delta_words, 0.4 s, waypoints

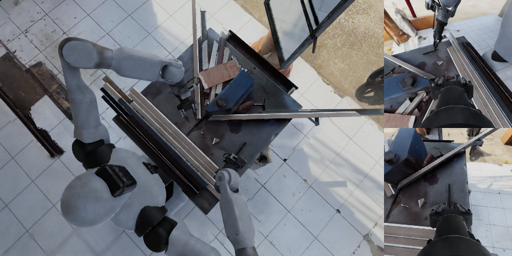R 228 1182 78, 30 88 36, 77 0 -63, 26. L 3 1094 261, 27 81 -52, -89 1 -46, 35. Camera 1219, 0 98 20, 100 0 0

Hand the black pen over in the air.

R right 7 down 24 away 6 tipaway 0 close 1 L right 0 tipaway 0 close 1
